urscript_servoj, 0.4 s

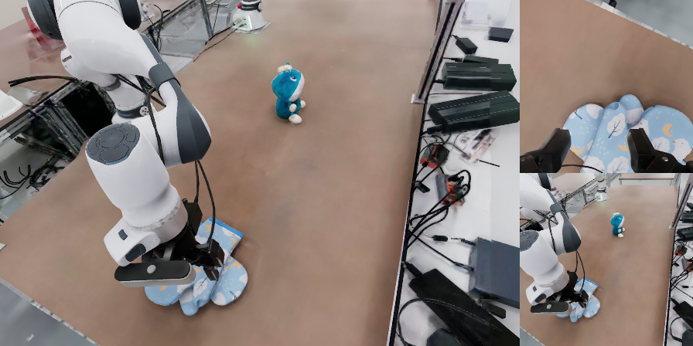R joints -27 40 -14 -80 10 126 23, 601 -473 149, 9 -9 -99, -91 -42 -5, 58. Camera 878 -598 740, -34 56 -75, 90 41 -11
servoj([-0.4737, 0.7031, -0.2509, -1.3923, 0.1728, 2.2071, 0.4075])
rq_move(1)

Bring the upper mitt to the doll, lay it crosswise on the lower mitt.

servoj([-0.4517, 0.6604, -0.2724, -1.4601, 0.1359, 2.1929, 0.4389])
